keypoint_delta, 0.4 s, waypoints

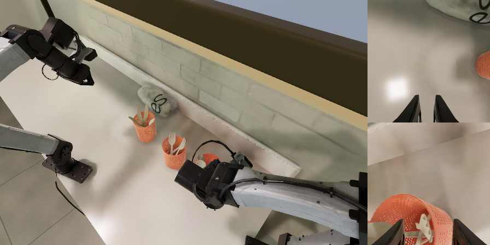R 122 579 306, 28 65 71, 65 41 -64, 43. L -351 445 597, 21 87 44, 90 0 -44, 15. Camera 713, 0 75 66, 100 0 0

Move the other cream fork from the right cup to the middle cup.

R497501503499497502505500496 L502500500501501498492501501
